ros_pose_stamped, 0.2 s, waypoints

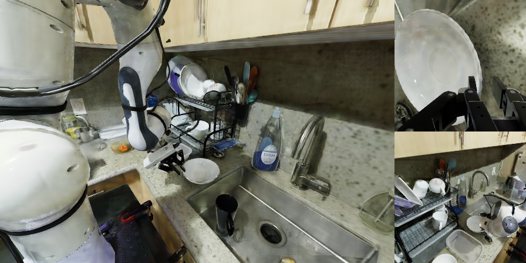R 402 144 42, 45 -32 -84, -70 46 -55, 26. Camera 56 -327 507, 63 66 -41, 73 -68 2
pose: {position: {x: 0.4022, y: 0.1437, z: 0.0419}, orientation: {x: -0.451, y: 0.845, z: -0.256, w: 0.129}}
gripper: {position: 0.0263}

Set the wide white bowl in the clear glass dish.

pose: {position: {x: 0.4104, y: 0.1387, z: 0.0324}, orientation: {x: -0.440, y: 0.847, z: -0.263, w: 0.137}}
gripper: {position: 0.0255}
